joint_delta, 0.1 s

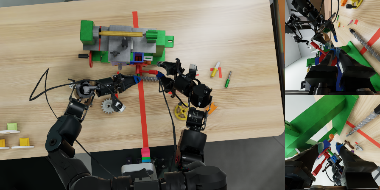R joints 14 -5 19 72 75 -35 -57, 376 -72 140, 61 65 -46, -67 11 -73, 35. L joints -42 -27 67 49 49 19 -53, 340 1 158, 15 -94 -31, -3 31 -95, 0. Camera 175 0 1470, 8 -1 -100, -9 -100 0

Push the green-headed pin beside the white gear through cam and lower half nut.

R461497475567490516486465 L516465497549491491524500
